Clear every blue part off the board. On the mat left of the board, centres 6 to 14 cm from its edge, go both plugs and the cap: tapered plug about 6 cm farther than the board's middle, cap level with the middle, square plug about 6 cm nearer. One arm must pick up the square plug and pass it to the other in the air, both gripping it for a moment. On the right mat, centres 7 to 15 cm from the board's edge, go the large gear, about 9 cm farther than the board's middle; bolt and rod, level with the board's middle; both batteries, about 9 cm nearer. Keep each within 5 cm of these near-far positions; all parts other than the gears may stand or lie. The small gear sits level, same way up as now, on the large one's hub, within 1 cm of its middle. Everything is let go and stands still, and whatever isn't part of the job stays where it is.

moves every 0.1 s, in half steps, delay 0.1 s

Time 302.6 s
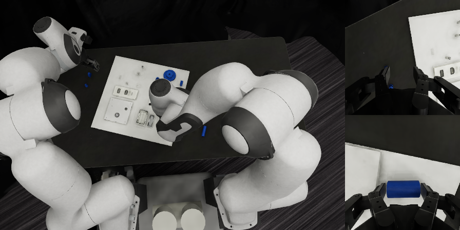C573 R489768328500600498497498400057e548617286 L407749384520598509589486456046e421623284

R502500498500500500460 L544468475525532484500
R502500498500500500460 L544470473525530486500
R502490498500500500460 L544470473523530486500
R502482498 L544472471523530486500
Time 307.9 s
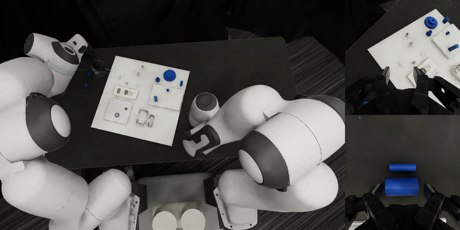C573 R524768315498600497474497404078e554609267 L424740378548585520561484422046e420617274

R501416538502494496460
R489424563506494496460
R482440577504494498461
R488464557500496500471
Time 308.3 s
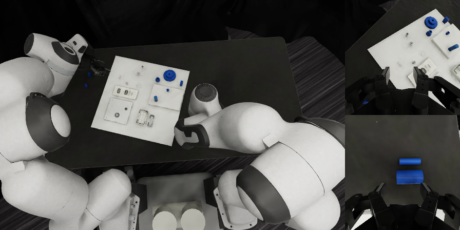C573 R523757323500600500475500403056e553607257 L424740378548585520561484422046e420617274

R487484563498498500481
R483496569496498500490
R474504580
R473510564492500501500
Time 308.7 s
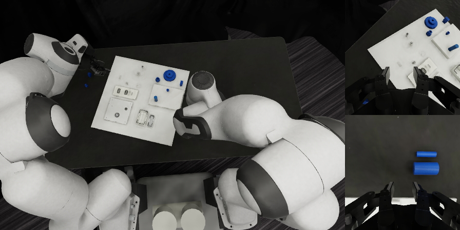C573 R521754333501600502477502403036e554608261 L424740378548585520561484422046e420617274

R471512570492500501500
R470512574492500501500
R469510586494500502500
R476510572494502502500
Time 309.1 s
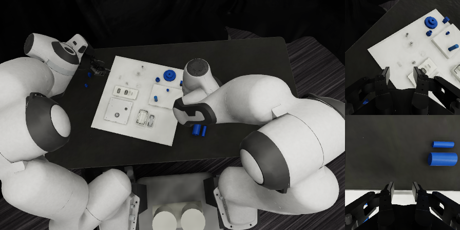C573 R517754344501600502478502403036e557610272 L424740378548585520561484422046e420617274

R476512574494502502500
R474514578492500499500
R472512580494500500500
R473512570494500500500
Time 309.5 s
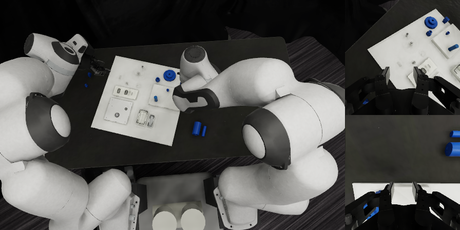C573 R515754356500600501477501403036e559613281 L424740378548585520561484422046e420617274

R473514560494498498500
R478516551494498498500
R481516543
R483514537
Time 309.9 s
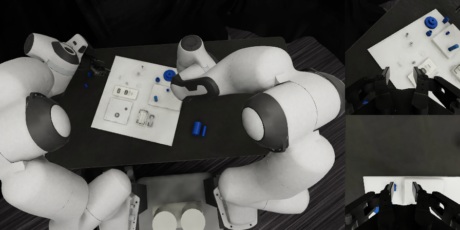C573 R512755364499600500477500403036e560617289 L424740378548585520561484422046e420617274

R486512531
R488510525
R491508517
R491510515
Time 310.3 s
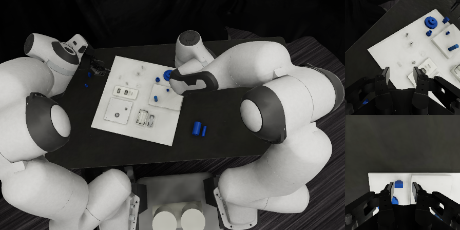C573 R510756368498600500477499403036e561619293 L424740378548585520561484422046e420617274

R493512516
R493514516
R493514514
R493512510
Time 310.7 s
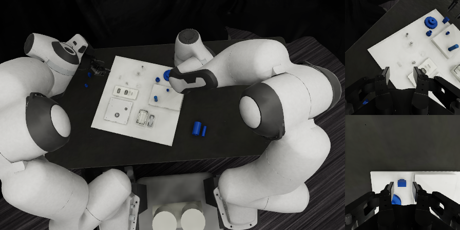C573 R510757370498600500477499403036e560620295 L424740378548585520561484422046e420617274

R496508506
R496504502
R498502502
R498502500
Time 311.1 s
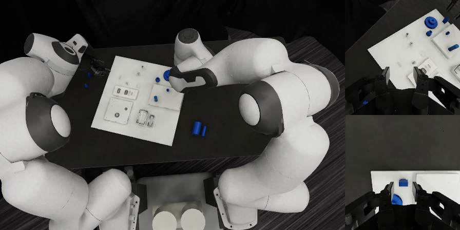C573 R510758371499600499477499403036e560621296 L424740378548585520561484422046e420617274

R496502502
hold
hold
hold
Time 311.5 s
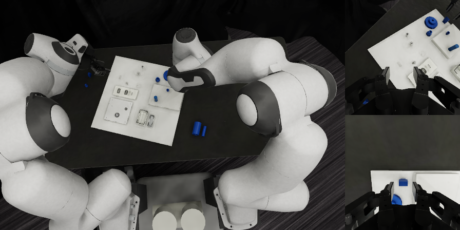C573 R509758371500600498478499403036e559621296 L424740378548585520561484422046e421617274

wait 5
R500506498 L508500497502502498500
R498514498 L516500495502506496500
R498528498 L543498487507512492500
R498538498 L567496483511518489500
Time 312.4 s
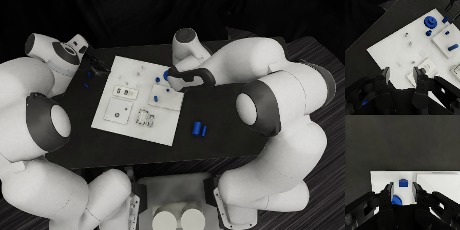C573 R510759371501600498478498403036e559622297 L425740378549585519560483422046e421617274

R496536502 L588492477515522485500
R494530504 L597490469515526483500
R491520507 L593488469515526483500
R491512507506500504500 L591486467517526481500
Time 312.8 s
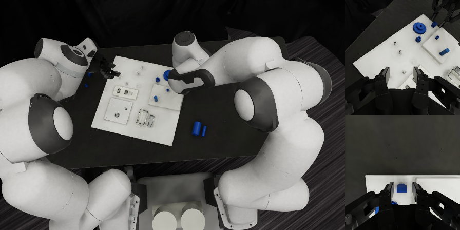C573 R510764370502600497478497403036e559624299 L439741375556580519550485415046e423616274

R491506507506500504500 L593482467517528481500
R493502508 L595480465518528479500
R494500506 L597480465518528479500
R494500506 L599478467518528479500
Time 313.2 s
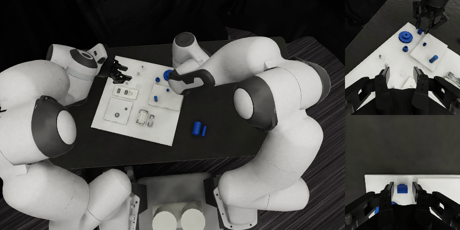C573 R510765370501600497478498403036e559625300 L453741371565574517538488408046e425615273

R494500506 L599478467518528479500
R496502502 L599478469518528479500
L601478469518528477500
R500502496 L596478471518528477500
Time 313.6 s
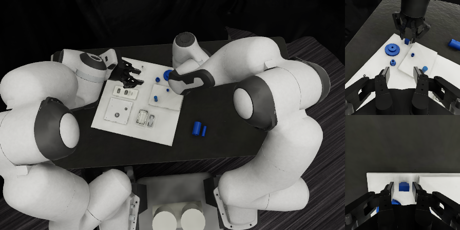C573 R509764371500600499478499403036e559625300 L467740366572568513525492404046e426615273

R500502496500502500464 L592480473518526477500
R502500496500500500464 L592480477518526477500
R502500498500500500467 L575482484515522481500
R502498498500500500477 L559484490513516483500
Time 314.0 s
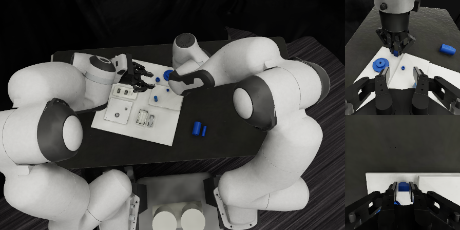C573 R509765371500600499477499403019e559625300 L479739361578562508513497401046e428615274

R502498498500500500481 L538486499509510485500
R502498498500500500481 L524486504507506486500
R502488498500500500481 L516486505505506488500
R502478498 L514486507505504488500
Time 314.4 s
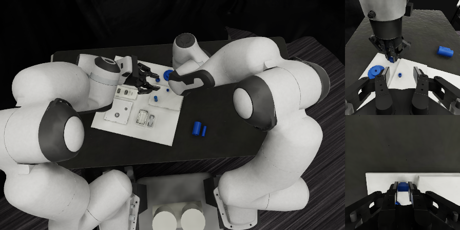C573 R509765371500600499477499403019e559624300 L482739360579561507510498401046e428615274

R500448498 L512486507505504488500
R500420498 L512486507505504488500
R493396489 L509488509503502490500
R491384481 L505490510503502492500
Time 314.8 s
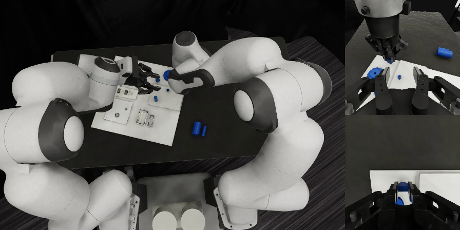C573 R508759373499600501476500403019e558622297 L484738360581559507509499400046e428615274

R494402477496496498490 L501492510
R492420471495490512490 L497496508
R492436469496482526490 L498498504
R490442467497476536490
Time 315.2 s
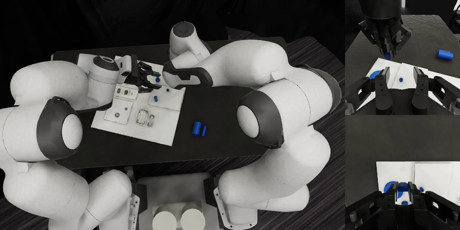C573 R504746371494600501478499402019e559617289 L484737361582557507508500400046e427616275

R488440471501474542490
R478436468505474546490
R470434466505472546490
R467438463507472547490
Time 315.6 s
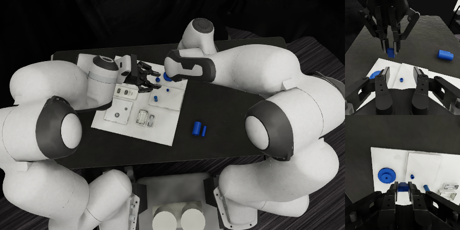C573 R501738368470596498489495401019e561613282 L484737361582556507508500400046e427616275

R467442463507472545490
R471452464505472542490
R472460468505474540490
R472468472504478530490
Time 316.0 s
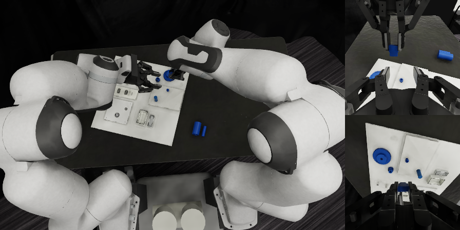C573 R496732365451587497500497400019e561611277 L484737361582556507508500400046e427616275

R468474474502484522490
R464486475501488514490
R464494477501490510490
R467500480502492506490
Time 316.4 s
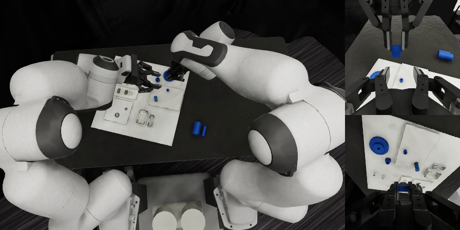C573 R493730363445583496505498400019e561611276 L484737361582556507508500400046e427616275

R471504484502494506490
R473508488502494506490
R473512492502496506490
R470514494502496506490
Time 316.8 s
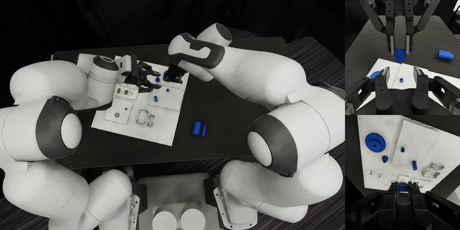C573 R492731362445584495506498400019e561611276 L484737361582556507508500400046e427616275

R472512496502496506490
R476508496502496506490
R480504498502496506490
R482500499502496506490
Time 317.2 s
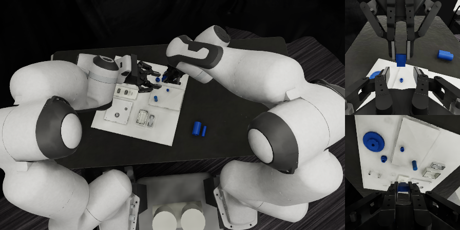C573 R490733361445583495506498400019e561611278 L484737361582556507508500400046e427616275

R482498499502496506490
R482498499502496506490
R484498499502496506490
R488498501
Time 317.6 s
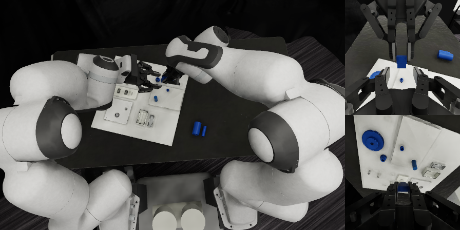C573 R489733361444583495507499400019e561611278 L484737361582557507508500400046e427616275

R494498504
R498496506
R500496506
R502498504
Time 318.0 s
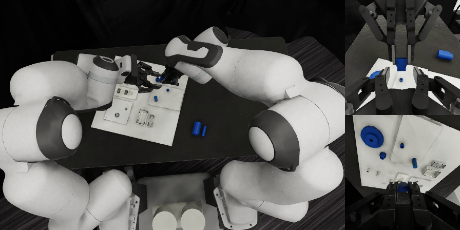C573 R488733361443582495508499400019e561612279 L484737361582557507508500400046e427616275

hold
hold
hold
hold
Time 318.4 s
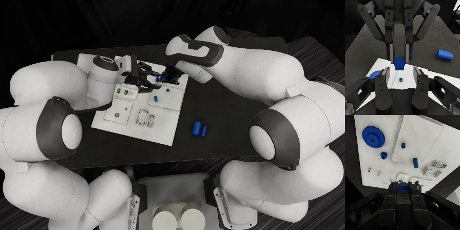C573 R488733362443582495508499400019e562612279 L484737361582557506508500400046e427616275

hold
L502500504
L504498506
L504498506
L504498506
L503500508
L501500508
L501500508500498500460
L504500506500498500460
L504500504500500500460
L504500504500500500466
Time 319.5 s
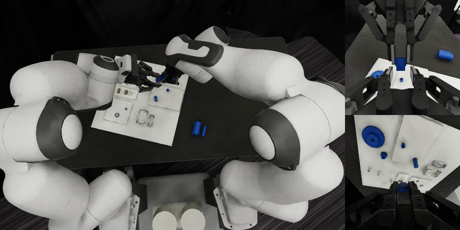C573 R488733362443582495508499400019e562612279 L484737361582557507509500400025e427616275

L502502502500500500475
L504502500500500498484
L502502500500500498484
L502502500500500498484
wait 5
R500498498500500500519
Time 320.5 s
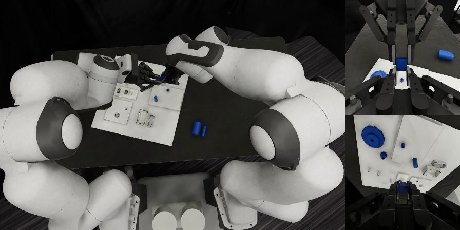C573 R488733361443582495508499400019e562612279 L484737361582557507509500400016e427616275

R500498500500500500519
R498498500500500500519
R498498500500500500512
R504488500 L488498503500500504490
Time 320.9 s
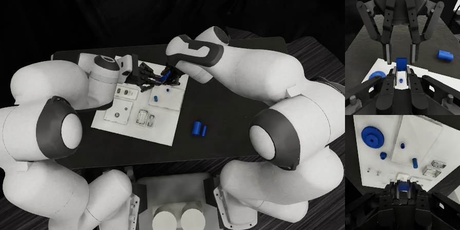C573 R488733361443582495508499400038e562612279 L485737361582557506508499400016e427616275

R512480501 L476498502501500508490
R526470504500500494500 L454498499501500514490
R538464505501500490500 L436500493498500522490
R536484505504500472500 L423502490498502526490
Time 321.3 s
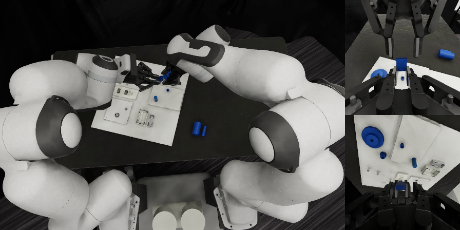C573 R490731361443582494509499400039e561611277 L481738362581559507509500400016e427616275

R528508502503502458500 L419500488498502526490
R514532499504502448500 L411504485500506532490
R500548502506504446500 L403508483499508536490
R493542508507506460500 L423506484500506530490
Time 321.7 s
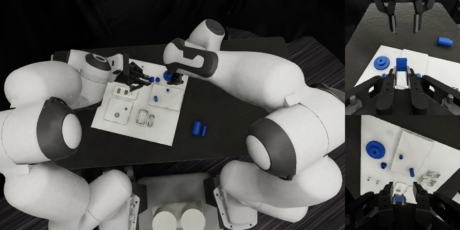C573 R495733360464593494511498401039e559610275 L469740362573568505506501400016e427615273

R489542511506506468500 L419506486500506530490
R493542516504506472500 L415508486500508530490
R495544518504506470500 L401512485499508534490
R489536519504504478500 L419508488500506528490
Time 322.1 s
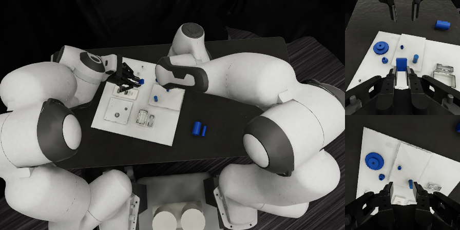C573 R495738360482598497510498400039e558612278 L457742361565576503502503400016e427614272

R487538515504504478490 L417508488500506528490
R487540515502504476490 L413508487500506530490
R489544513502504472492 L401510487500508532490
R487536511502504478500 L419504488500504526490
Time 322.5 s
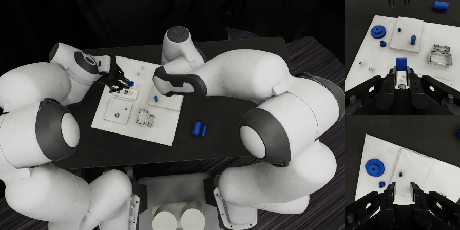C573 R495743360494600499509499400028e557614283 L445745360555583501497503400016e426614272

R487546511501504486500 L417506488500504526490
R489556513500504494500 L413508487500506528490
R491568513 L403510487502508532490
R489560513 L421506490500506526490
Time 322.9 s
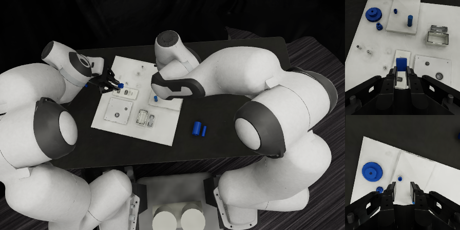C573 R495748360501600498509498400028e555616287 L433748359546589500493504400016e425615271

R485552515 L418506492500506526490
R481540515 L414508492500506528490
R481534517 L404512493502506532490
R481526517 L422510494500504526490
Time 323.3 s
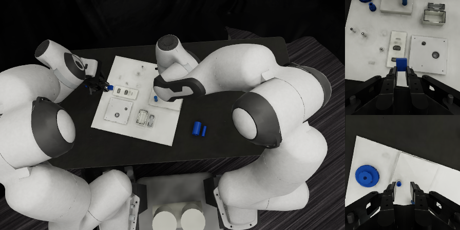C573 R495754360501600497509497400028e555619292 L421749358535594499488504401016e424615271

R483520515 L422512494500506526490
R485514515 L418516494502506526490
R485512515 L406520495502508530490
R485510515 L424516496500506524490
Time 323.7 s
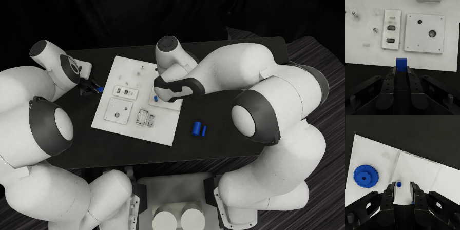C573 R495755360501600497509497400028e555620293 L409751357523597499484503401016e422615271

R485510515 L422520496502508530490
R487510511 L418522500503510538490
R491508507 L420528500503508536490
R496506504 L426530496502506528490
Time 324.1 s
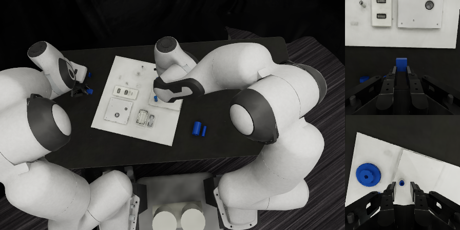C573 R493757361500600499508499400028e554620294 L397755357508600499478501402016e421616273

R498502504 L438538493501502516490
R500498502 L446542494501500510490
L454540499502500506490
L466530501
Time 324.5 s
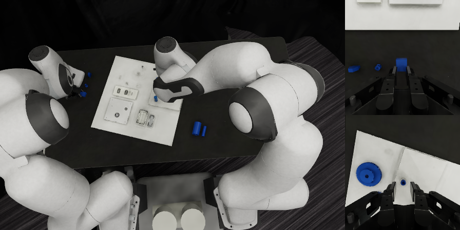C573 R492757362500600499507499400028e554621295 L389760356502600499477500403016e418619276

R502498498 L476526504
R502498496 L482524505
R502498496 L486522503
R502498496 L486522503
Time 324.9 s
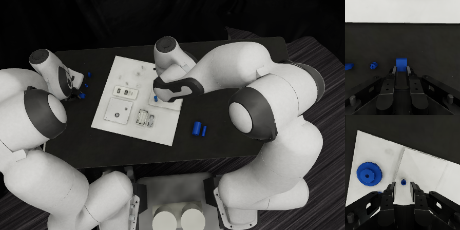C573 R492757362500600499507499400028e554621295 L388765356502600499477500403016e416621279

R502498496 L486520503
R502498496 L488514503
R502498496 L488512503
R502498496 L490514503
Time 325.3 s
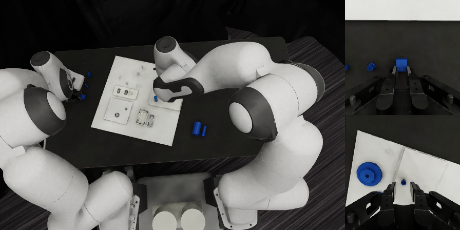C573 R492757362500600499507499400028e554621295 L387768356503600499477500403016e415623280

R502498496 L490510503
R502498498 L490506501
R502498498 L490502503
R502498498 L490498503
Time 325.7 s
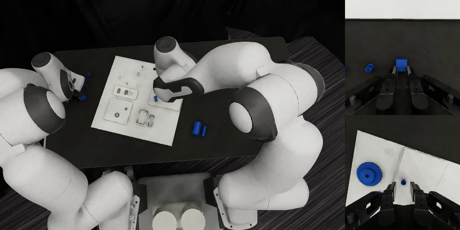C573 R492757362500600499507499400028e554621295 L387769356503600499477500403016e414623281

R502498498 L492498503
R502498498 L492498501
L494498502
L496500500
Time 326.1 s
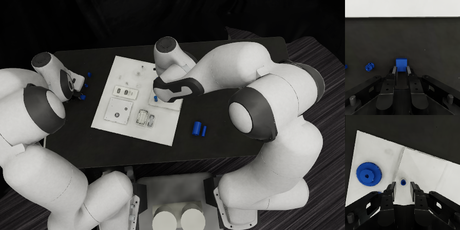C573 R493757362500600499507499400028e554621295 L386769356501600500476500403016e414623281

hold
hold
hold
hold
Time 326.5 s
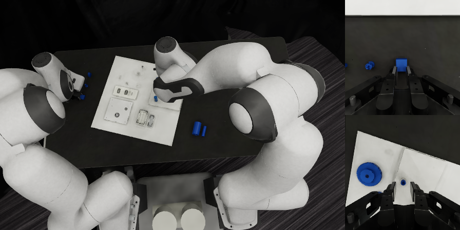C573 R493757362500600499508499400028e554621295 L386769356501600500477500403016e414623281

hold
R500508498 L500500498500500500522
R500518498 L500500498500500500522
R500532500 L500500498500500500522
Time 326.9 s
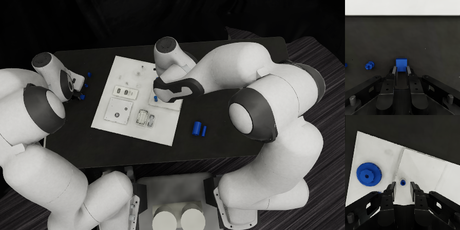C573 R493757361500600499508499400028e554621295 L386769356501600500477500403024e414623281

R498546502 L500500498500500500514
R496548506 L500492498500500500505
R491546507 L500484498
R489536507 L500464498
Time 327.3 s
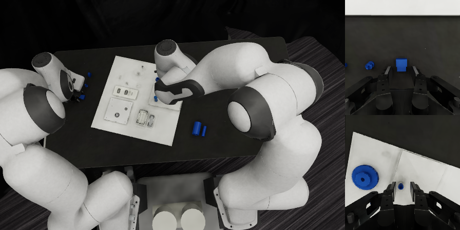C573 R494761360501600499509498400028e554622296 L386769356501600500477500403038e414623281

R489526509 L500442498
R489520511 L500414498
R489516511 L505392492
R489516513 L509406489
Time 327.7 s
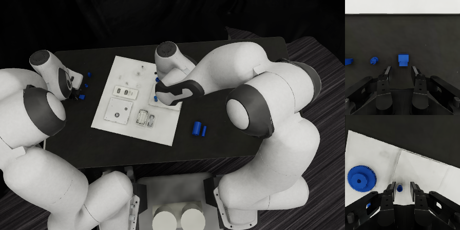C573 R494762360501600499508499400028e553623297 L384762358499600501477501403038e416621278

R491514511 L513410485
R493512510 L515416483496500496500
R493508508500500500472 L515432481496502494500
R496502506500500500472 L517444481496502494500
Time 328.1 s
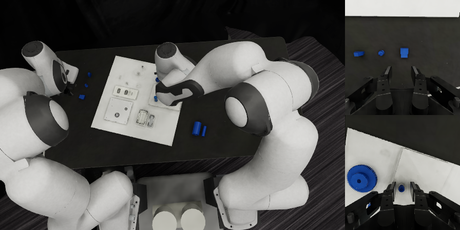C573 R493764361500600499508499400026e553624299 L384751359497600501478501402038e420617273

R498498504500500500475 L517462481496502494500
R500496500500500500485 L518476479496504494500
R500498498500500500489 L517484481497504492500
R500498498500500500489 L515486481497504492500
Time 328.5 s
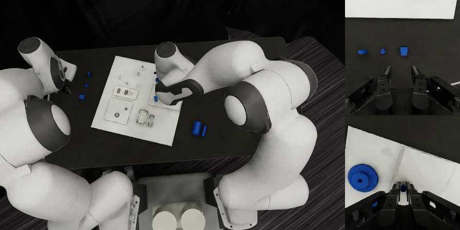C573 R493765362500600499508499400011e553625299 L384748358497600501478501402038e422615271

R500488498500500500489 L515486483497504492500
R500478498 L515484485496504494500
R504450498 L511486487496502496500
R506422496 L509488491
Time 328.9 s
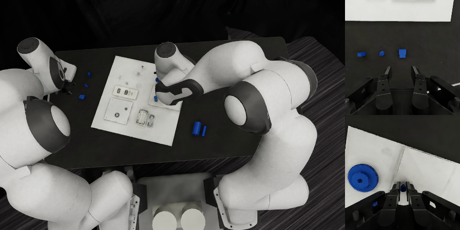C573 R493764362500600499507499400011e553624298 L385747357500600500477500403038e422614270

R531414482 L504492494
R555414468
R561436462
R582460444498496496490 L500504500
